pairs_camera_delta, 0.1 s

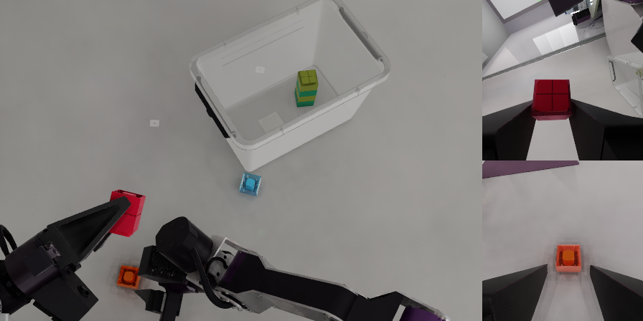R -156 188 907, -70 18 69, 16 -90 40, 49. L -130 49 616, 82 -57 -2, 0 -2 100, 31. Camera 946, 0 -40 -92

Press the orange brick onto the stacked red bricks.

R: position x=-18 y=+6 z=+19 rotation rx=-0.4 ry=+0.2 rz=+0.1 grip=+1 | L: position x=+0 y=+0 z=+0 rotation rx=-0.1 ry=+0.0 rz=+0.0 grip=-31
